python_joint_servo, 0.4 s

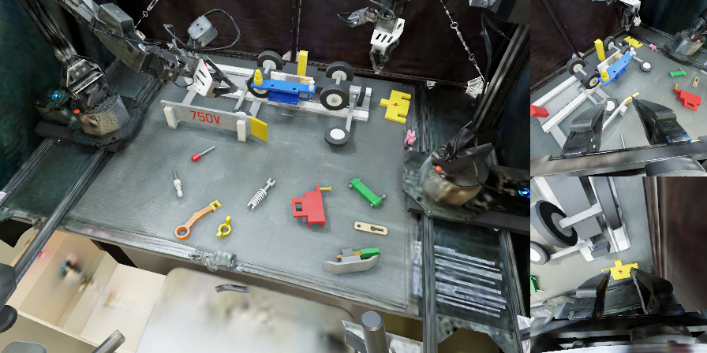R joints -59 7 13 1 69 -41, 317 -272 119, 0 0 -100, 95 -31 0, 38. L joints -15 -12 40 67 50 -104, 54 92 192, 57 -60 -56, -70 -71 4, 46. Camera -563 -161 708, 57 15 -81, 25 -97 -1
right.servo_j([-1.035, 0.129, 0.227, 0.021, 1.204, -0.711])
right.gripper.move(0.038)
left.servo_j([-0.270, -0.211, 0.702, 1.178, 0.879, -1.808])
left.gripper.move(0.046)

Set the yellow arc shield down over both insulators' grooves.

right.servo_j([-1.131, 0.123, 0.510, 0.038, 0.945, -1.000])
left.servo_j([-0.294, -0.195, 0.725, 1.190, 0.889, -1.819])
left.gripper.move(0.045)
